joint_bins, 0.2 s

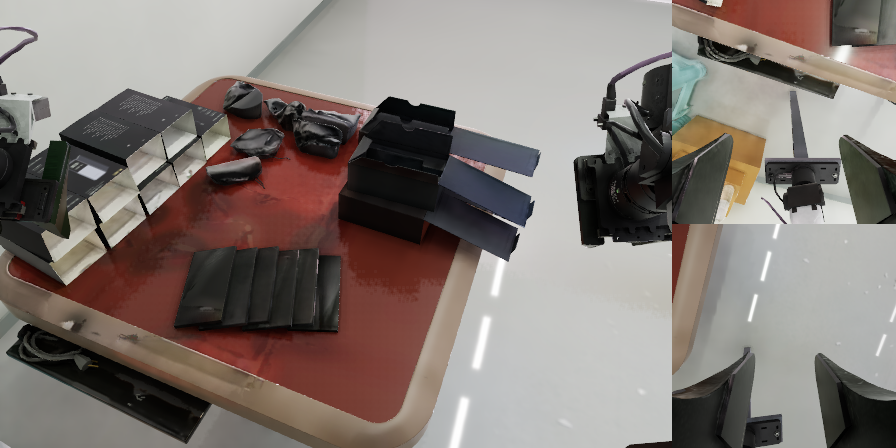R joints -8 80 100 -71 4 -11, 305 -370 312, 61 -15 -78, -2 -98 17, 49. L joints 11 85 110 -87 6 11, 275 354 311, 47 -1 -88, -1 -100 0, 87. Camera -153 -63 772, 70 5 -71, 7 -100 0

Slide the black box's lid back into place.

123 135 146 112 122 130 151 128 128 128 128 128 128 255
